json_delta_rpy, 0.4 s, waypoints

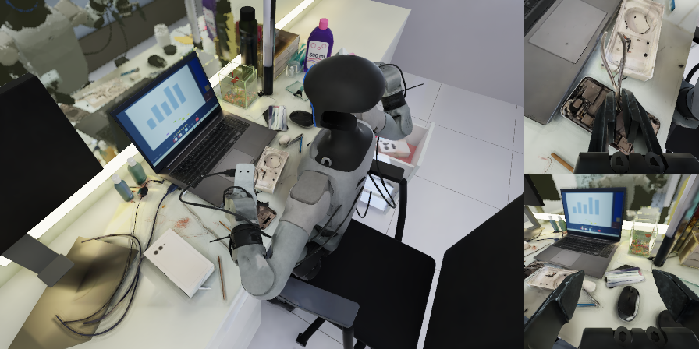R 164 -284 188, 88 36 -29, 36 -93 -5, 82. L 173 98 49, 22 -66 -72, -90 -42 11, 6. Camera -82 460 724, 31 -52 -80, -86 -52 0

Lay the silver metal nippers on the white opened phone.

{"right": {"position": {"x": 0.0, "y": 0.1, "z": 0.0}}, "left": {"position": {"x": -20.7, "y": 53.4, "z": -10.4}, "rotation": {"roll": 4.1, "pitch": -3.8, "yaw": -3.0}, "grip": 0.00}}
